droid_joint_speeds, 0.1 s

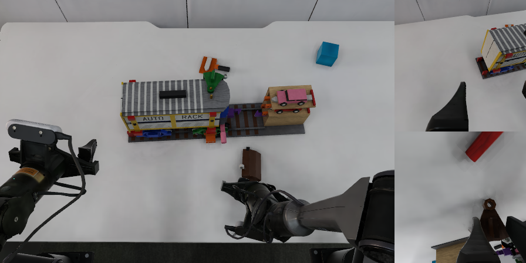R joints 65 104 -25 -89 28 -14, 189 -127 46, 48 2 -88, 24 96 15, 39. L joints -9 46 -21 -7 18 8, 244 260 235, 75 -15 -64, -19 -98 1, 77. Camera 11 5 845, 38 0 -92, -2 -100 -1

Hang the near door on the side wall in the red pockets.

[0.01, -0.01, 0.03, -0.05, -0.05, -0.04, 0.61, 0.00, 0.00, 0.00, 0.00, 0.00, 0.00, 0.21]
